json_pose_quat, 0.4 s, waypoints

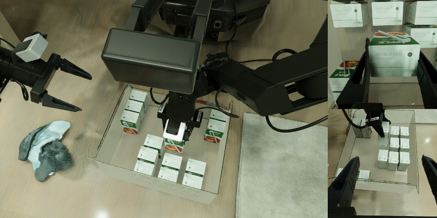R 288 -204 320, -3 91 -41, 100 3 0, 80. L 268 13 161, 31 -2 -95, -6 -100 0, 50. Camera 556 42 768, -50 -11 -86, -21 98 0
{"right": {"position": [0.288, -0.204, 0.320], "rotation": [0.391, -0.586, -0.600, -0.379], "gripper": 0.080}, "left": {"position": [0.268, 0.013, 0.161], "rotation": [0.007, 0.987, -0.032, 0.158], "gripper": 0.050}}

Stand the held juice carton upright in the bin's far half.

{"left": {"position": [0.270, 0.017, 0.092], "rotation": [-0.002, 0.986, -0.029, 0.162], "gripper": 0.035}}
